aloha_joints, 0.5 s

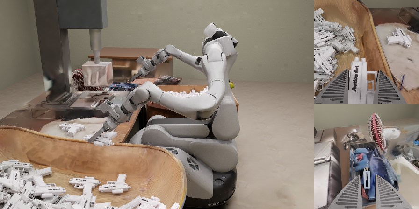R joints -77 -51 26 -110 79 -62 -32, 582 -532 134, 74 -19 -65, -26 -97 -1, 35. L joints 78 59 -10 -117 -77 57 19, 578 357 84, 71 -10 -70, -14 -99 0, 73. Camera 68 1716 777, 13 -93 -34, -99 -14 0
[1.357, 1.035, -0.168, -2.041, -1.340, 0.991, 0.339, 0.61, -1.343, -0.892, 0.446, -1.923, 1.371, -1.091, -0.563, 0.29]

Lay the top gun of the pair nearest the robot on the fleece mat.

[0.948, 0.822, 0.252, -2.034, -1.324, 1.064, 0.545, 0.44, -1.343, -0.892, 0.446, -1.923, 1.371, -1.091, -0.563, 0.30]
